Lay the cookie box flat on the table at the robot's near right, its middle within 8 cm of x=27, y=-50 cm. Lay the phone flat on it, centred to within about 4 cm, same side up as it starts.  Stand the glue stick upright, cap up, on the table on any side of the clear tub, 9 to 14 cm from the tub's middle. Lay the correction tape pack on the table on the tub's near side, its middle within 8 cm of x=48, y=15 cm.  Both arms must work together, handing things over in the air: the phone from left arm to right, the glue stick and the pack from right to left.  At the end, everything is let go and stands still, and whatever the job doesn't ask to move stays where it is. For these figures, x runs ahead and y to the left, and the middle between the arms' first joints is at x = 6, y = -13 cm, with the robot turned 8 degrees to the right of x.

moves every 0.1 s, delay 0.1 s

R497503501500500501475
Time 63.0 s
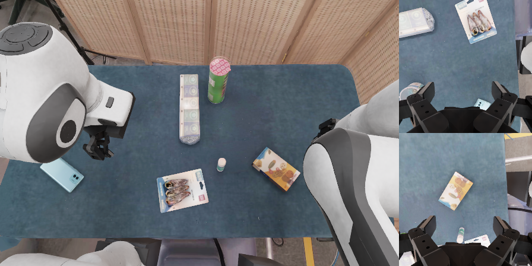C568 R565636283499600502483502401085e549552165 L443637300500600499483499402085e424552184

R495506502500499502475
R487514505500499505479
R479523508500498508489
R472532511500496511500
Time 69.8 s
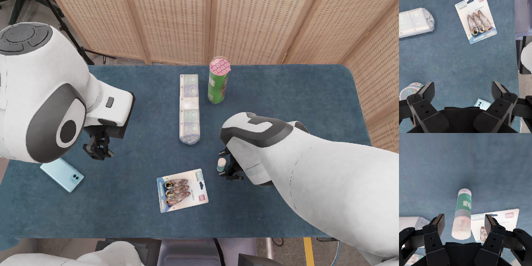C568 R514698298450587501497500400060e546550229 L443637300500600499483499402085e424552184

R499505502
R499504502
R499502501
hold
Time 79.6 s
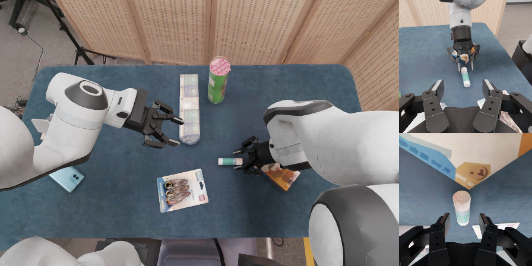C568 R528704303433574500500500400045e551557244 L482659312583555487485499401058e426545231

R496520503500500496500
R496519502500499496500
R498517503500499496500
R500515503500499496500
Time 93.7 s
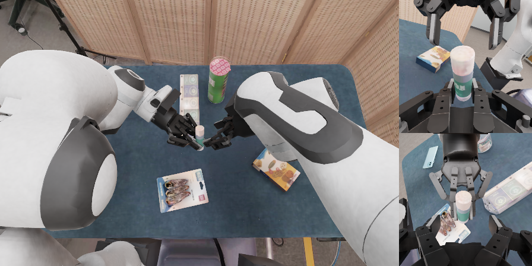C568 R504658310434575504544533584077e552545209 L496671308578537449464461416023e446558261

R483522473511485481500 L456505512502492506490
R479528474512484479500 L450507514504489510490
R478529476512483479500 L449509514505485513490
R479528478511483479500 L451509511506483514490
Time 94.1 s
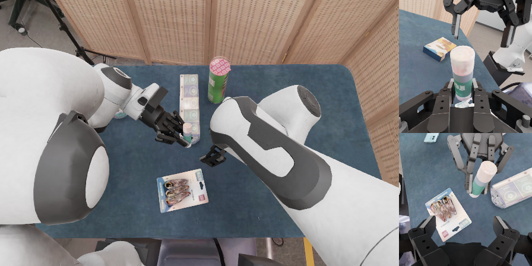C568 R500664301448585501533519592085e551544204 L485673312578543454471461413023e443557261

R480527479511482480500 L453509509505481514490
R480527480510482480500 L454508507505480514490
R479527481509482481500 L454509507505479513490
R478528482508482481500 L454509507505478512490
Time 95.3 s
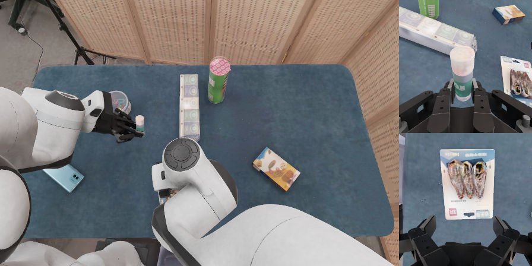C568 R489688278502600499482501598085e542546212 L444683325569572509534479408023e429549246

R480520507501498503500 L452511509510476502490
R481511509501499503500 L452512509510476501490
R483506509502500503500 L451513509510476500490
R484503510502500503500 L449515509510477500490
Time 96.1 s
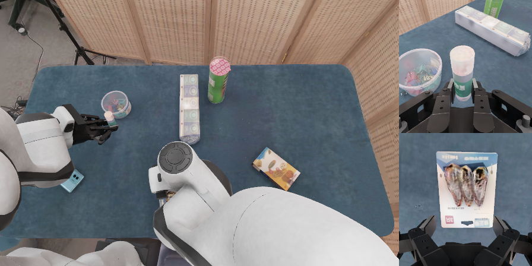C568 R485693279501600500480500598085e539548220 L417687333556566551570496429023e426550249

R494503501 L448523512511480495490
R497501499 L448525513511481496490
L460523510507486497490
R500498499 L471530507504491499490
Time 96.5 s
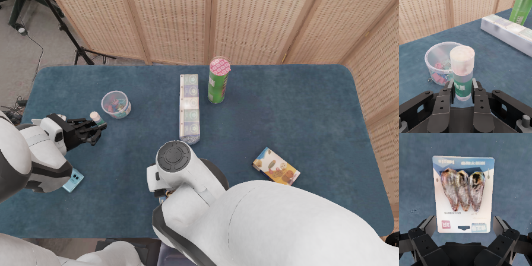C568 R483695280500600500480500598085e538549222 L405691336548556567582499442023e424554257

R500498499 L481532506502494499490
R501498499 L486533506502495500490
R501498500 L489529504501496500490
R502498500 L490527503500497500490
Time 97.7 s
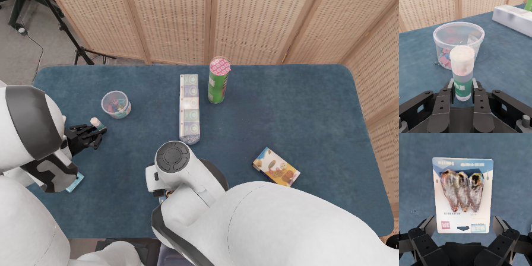C568 R483694280500600500480500598085e538549222 L401704337546554571584499446023e423565273

R502501498 L491512502501497501490
R502500499 L492510501501497500490
L492509501501497500490
L492508501501496500490
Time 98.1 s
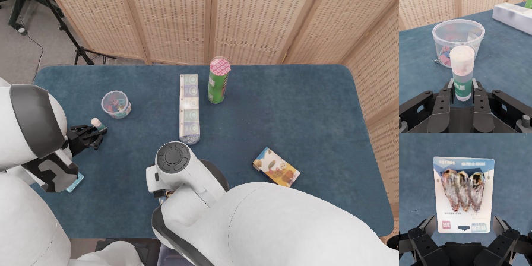C568 R483694280500600500480500598085e538549221 L401705337546554570584499446023e423566274

L491508501501496500490
L491508501501496500490
L493508500
L495506500
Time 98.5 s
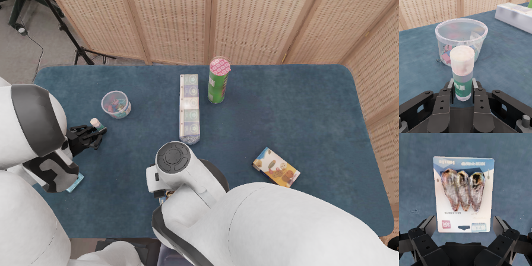C568 R483694280500600500480500598085e539549221 L400706337545553572585500448023e423566274

L498503500
hold
hold
hold
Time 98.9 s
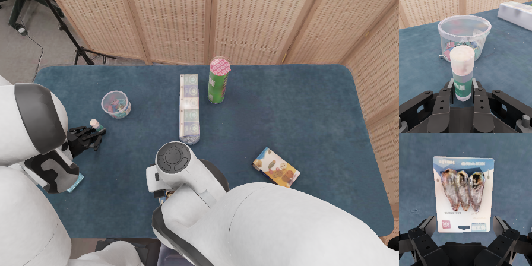C568 R483694280500600500480500598085e539549221 L399707337544553573586500449023e422568276

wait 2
R500505499 L500499500499500501540
R500510499 L500500500499500500540
R500523500 L500499500499500500540
R499536500 L500499499499500500532
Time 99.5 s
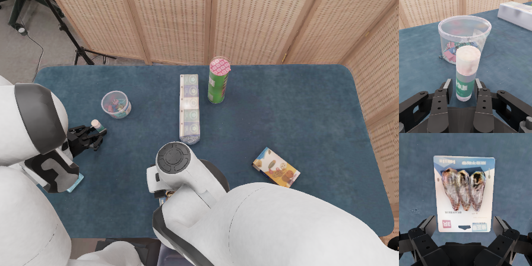C568 R484695280501600500480500598085e538549222 L399707338544553573586500448038e422568276

R496543501 L500500499499500500523
R493546500 L500500499499500500514
R491538500 L499496497
R489529502 L498493494
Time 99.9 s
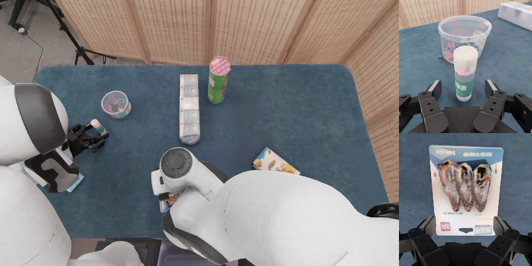C568 R486703279502600500480500598085e537551229 L399707338544553573586500449065e422567276

R488520504 L495484489
R488515505 L492477484
R488512505 L493475482
R489511505 L495474481
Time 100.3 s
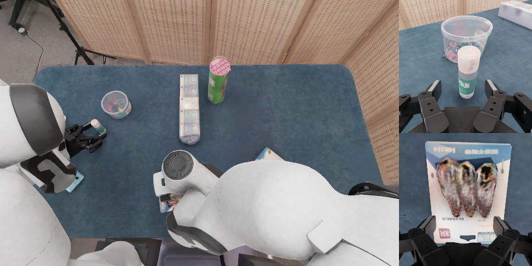C568 R486708279502600499480501598085e535554233 L396706336543554572586501448065e422566274

R489511504 L498475482
R489511504 L500478483
R490510504 L501481484
R490510504 L501483485
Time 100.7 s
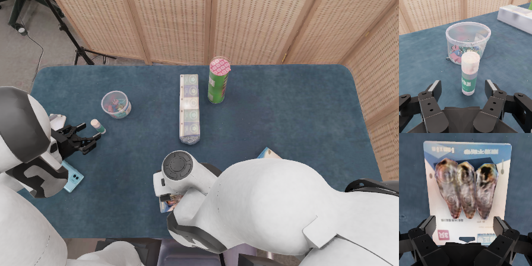C568 R486709279502600500480501598085e534555234 L394700333543554573586501449065e421562269

R490510504 L502486487
R490510504 L502487487
R490510503 L502487487
R489510503 L502487487
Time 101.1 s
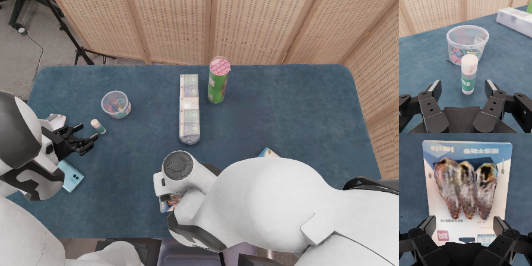C568 R486710279502600500480501598085e534555235 L393698332543554573586501449065e420560266

R489510503 L502489489
R489509504 L503491491
R490508504 L504493492
R490508504 L504494492
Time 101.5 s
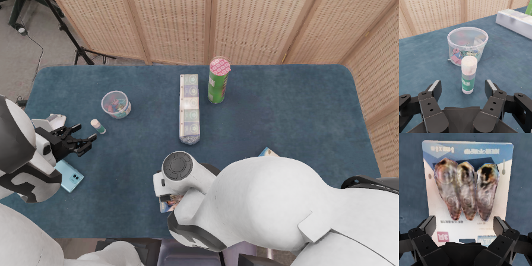C568 R486710279502600500480501598085e534555235 L393696331543554573586501449065e420558264

R490508504 L504495492
R492508503 L503495493
R494506502 L502496495
R497504501 L501497498
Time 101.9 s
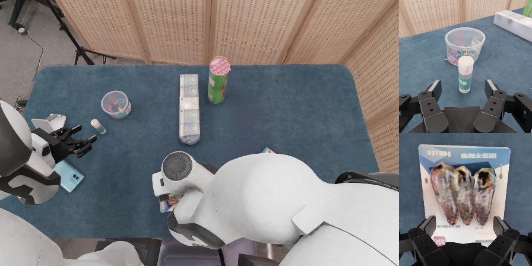C568 R484712280500600500480500598085e533556237 L393695329544554572586500448065e420557262

hold
hold
R501497500
R501497500 L499502500
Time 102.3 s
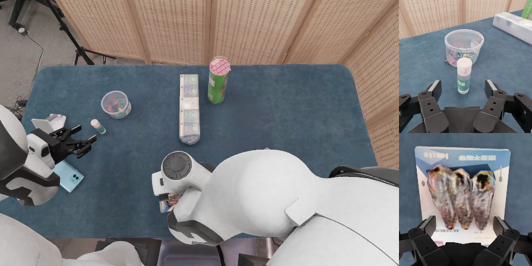C568 R483713280500600500480500598085e532557238 L394694328544553572586499449065e419557261

R501497499 L499502500
R501497499 L499502500
R501497499 L499502500
R501497499 L499502500
R501497499 L499502500
R501497499 L499502500
R501498499 L499502500
R502499498 L500502501
R502499498 L500502501
R502500498 L500502501
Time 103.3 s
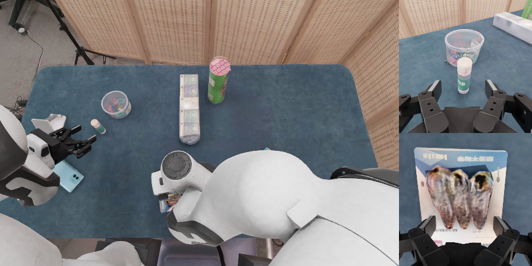C568 R483712280500600500480499598085e532557238 L394694328544553572586499449065e419557261

R502500498 L500502501
hold
hold
hold
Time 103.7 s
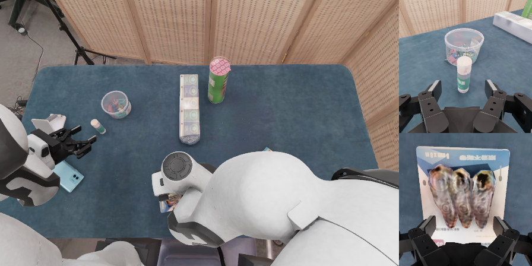C568 R484712280500600500480500598085e532557238 L394695328544554572586499449065e419557261

hold
L500500502
hold
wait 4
R500500500500501500460 L501497497499500500481
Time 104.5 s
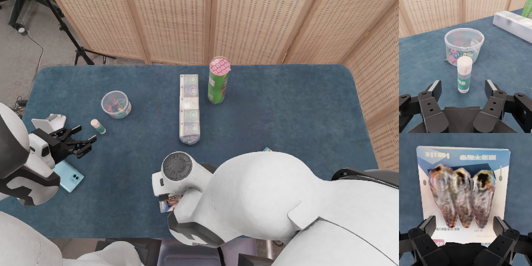C568 R484712280500600500480500598085e532557238 L394695328544554572586499448065e419557261

R500500500500501500460 L502494493498501499481
R500500500500500500460 L506487483495501497485
R500500500500500500460 L508479473491502495494
R500500500500500500460 L511470465489501493500
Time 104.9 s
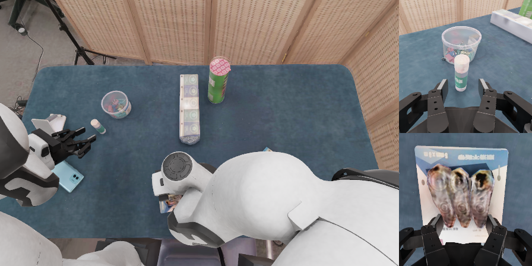C568 R484712280500600500480500598062e532557238 L394695327546556569584496447046e419556260

R500501500500500500460 L515462460488501492500
R500501500500500500460 L522458459487500490500
L527457459486500489500
R500496500 L533457462485500489500
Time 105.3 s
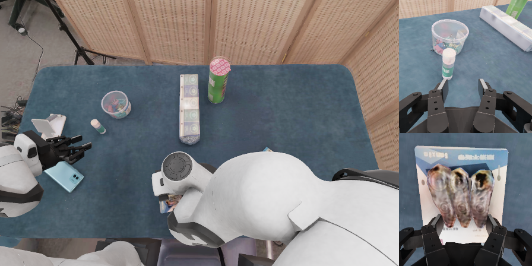C568 R484712280500600500480500598062e532557237 L395689316552563558582482445046e418550246

R500492500 L537458464485501489500
R499480501 L540460467484501488500
R500469501500502500490 L541461468483500488500
R501461505500509502490 L543464471482500488500
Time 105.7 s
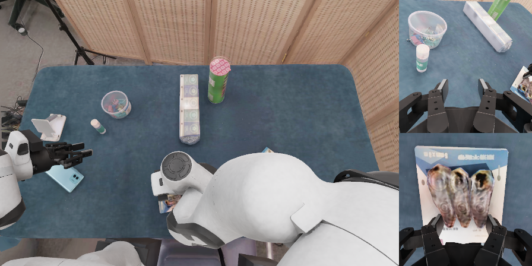C568 R483710280500600500481500598062e533556236 L403679306561566543577463448046e416546224

R502458508500514504490 L545466473481501488500
R503464510500519505490 L549468476480502488500
R504472510500521506490 L549470477479502488500
R504480510499523506490 L550473481478503489500
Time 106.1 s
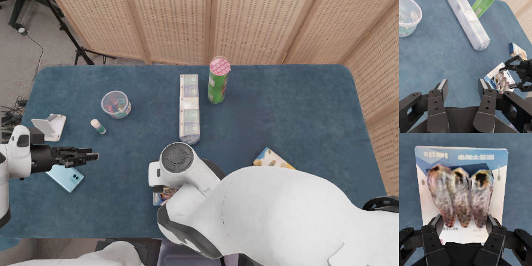C568 R482700283496600501497499600062e537551229 L415670300570566527570444456046e417546210

R502484509498525507490 L551476484477503489500
R500486510498526507490 L551479489477503489500
R498486511498526508490 L550481494477504490500
R498485512498527508490 L549484502478504491500
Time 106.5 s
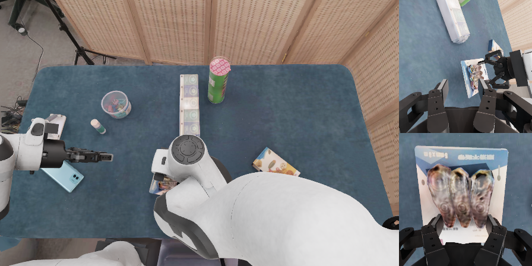C568 R482695286490599501521501598062e539550225 L429664296578562510562427470046e419546208

R497484513498527508490 L549487508478505491500
R496484514498527508490 L547492514480504491500
R495484515498527509490 L545496518481504492500
R495483515497526509490 L535499516485503494500
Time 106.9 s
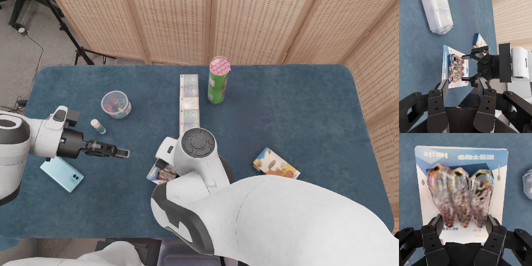C568 R482692288483599502546506588062e540549223 L443659297583556494554418483046e420545214

R494483517497526509490 L526501514488502495500
R494483517496526509490 L515500510493501496500
R494483517495526509490 L507499507496500497500
R494484516494526509490 L504497505498499498500
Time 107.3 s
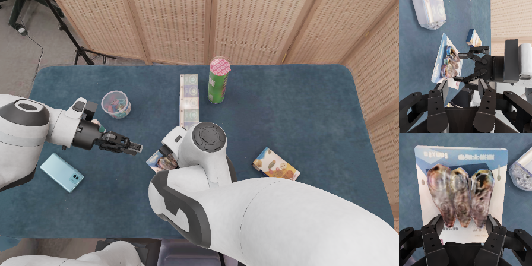C568 R482688292476597504567514573062e540548221 L450660299584552486551414491046e422545224

R494484516494526510490 L504496504
R494483515493526510490 L504495503
R493483514492525510490 L504495503
R493482514491525510490 L504496502
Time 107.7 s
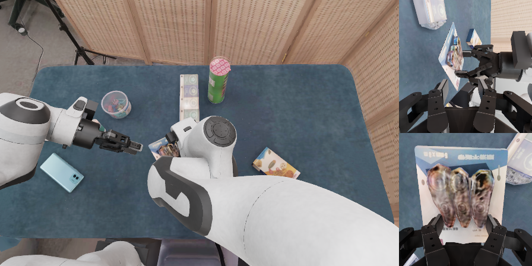C568 R481684296469595506582524552062e541548220 L451660300585551485551414492046e422545226

R493482515491525510490 L503497501
R494482515490525510490 L502498501
R494482515490525510490
R495483515490523510490
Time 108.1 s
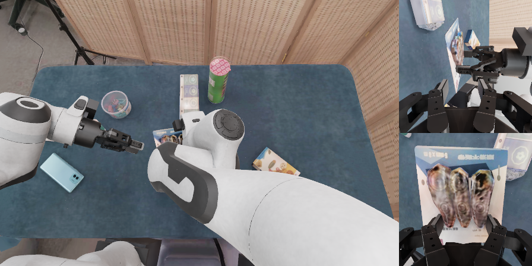C568 R480680300463592507590534528062e542547219 L452659301585550485550414492046e422545226

R495484514491521510490
R496486512492517508490
R496487511492515508490
R496488510493514507490
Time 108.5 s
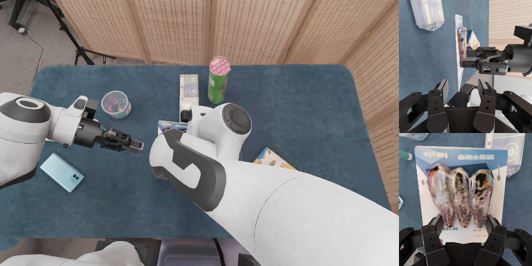C568 R479677303457590508590542506062e542547218 L451659301585550486550414493046e422545226

R496488511493514507490
R497490509495510506490
R497491508495508505490
R498491507496507505490
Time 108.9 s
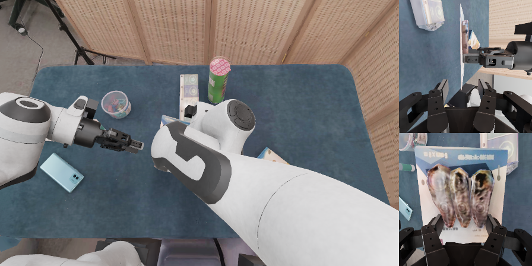C568 R478675305454589508588546493062e543547218 L451659301585550486550414493046e422545226

R498492506497506504490
R498493505498504504490
R498494504499502503490
R498495504499501503490
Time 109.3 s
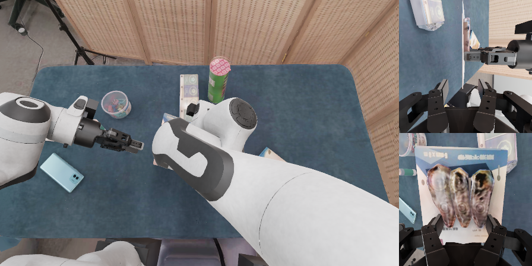C568 R478674305453588508587547488062e543547218 L451659301585550486550414493046e422545226

R498495504499501503490
R498495504499501503490
R499496504
R500497503
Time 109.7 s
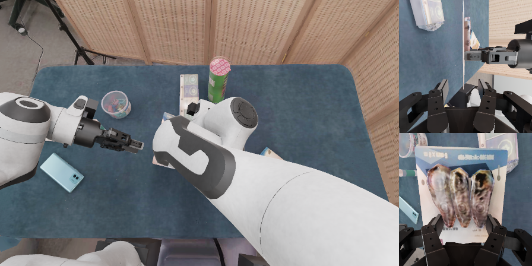C568 R478673306452587508586549486062e543547218 L451659301585550486550414492046e422545226

hold
hold
hold
hold
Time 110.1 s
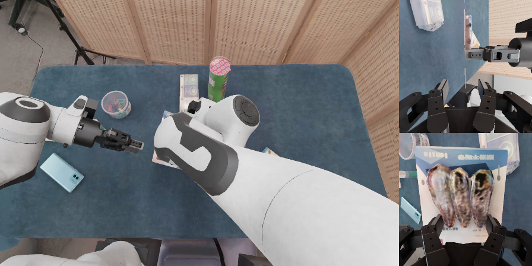C568 R478672306451587508586550485062e543547218 L451659301585550486550414492046e422545226

hold
L504503498
L509506497
L517510496
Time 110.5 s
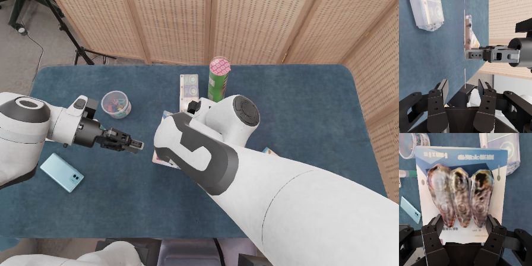C568 R478672306451587508586550486062e543547218 L452659301585550486550413492046e422545226

L523514495
L524516496
L519515497
L515515498
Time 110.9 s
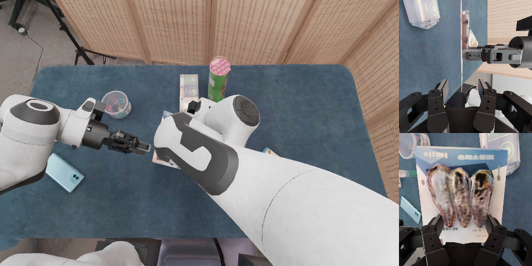C568 R478672306451587508586550486062e543547218 L457661299586549484548413493046e422545226

L512514499
L510514500
L509514500
L509514500
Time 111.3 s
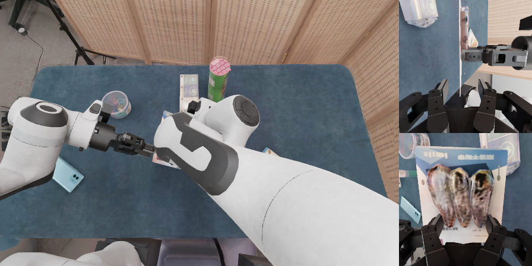C568 R478672306451587508586550486062e543547218 L461662299586549485549413494046e423545226

L509514499
L509515499
L507514500
L504513500
